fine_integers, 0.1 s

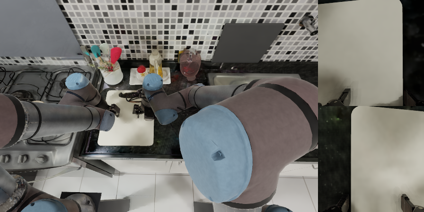R 448 85 7, -1 15 -99, 0 99 15, 87. L 449 287 7, 0 -15 -99, 0 99 -15, 88. Camera 72 1 806, 49 2 -87, 2 -100 -1
44813,8527,713,53,-31234,-2396,8697,44884,28670,707,36,-31305,2439,8760

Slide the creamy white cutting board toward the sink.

44885,8946,814,60,-31239,-2416,8755,44892,28272,807,43,-31297,2460,8760
